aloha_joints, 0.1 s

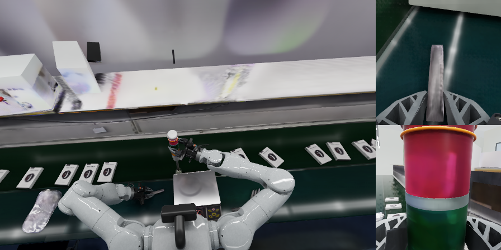R joints -156 31 150 -121 95 -16 3, 449 34 408, 47 88 2, 88 -47 2, 51. L joints 150 39 -86 -103 -64 -32 -16, 311 220 15, 17 -69 -71, -97 -24 0, 16. Camera -74 -43 1198, 64 -2 -77, -7 -100 -3
[2.624, 0.681, -1.499, -1.797, -1.125, -0.555, -0.285, 0.21, -2.717, 0.544, 2.621, -2.114, 1.661, -0.279, 0.045, 0.64]

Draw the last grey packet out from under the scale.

[2.623, 0.679, -1.497, -1.800, -1.121, -0.555, -0.284, 0.51, -2.717, 0.543, 2.621, -2.114, 1.661, -0.279, 0.048, 0.99]
